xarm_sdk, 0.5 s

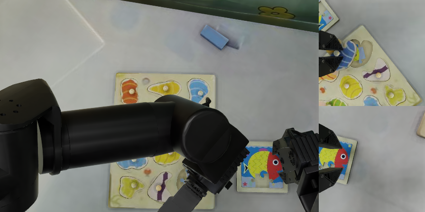R 270 -225 56, 0 0 -100, -93 -36 0, 36. L 230 -65 60, 2 -1 -100, 53 85 1, 11. Camera 157 15 1035, 20 3 -98, 13 -99 0
right.set_servo_cartesian([269.7, -224.6, 55.7, 180.0, 0.0, -68.7])
right.set_gripper_position(299)
left.set_servo_cartesian([229.8, -65.0, 60.2, 179.7, 1.4, 147.9])
left.set_gripper_position(93)

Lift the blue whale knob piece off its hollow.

right.set_servo_cartesian([268.2, -221.8, 55.4, 180.0, 0.2, -68.9])
right.set_gripper_position(298)
left.set_servo_cartesian([237.5, -69.7, 66.0, 179.7, 0.3, 152.9])
left.set_gripper_position(71)
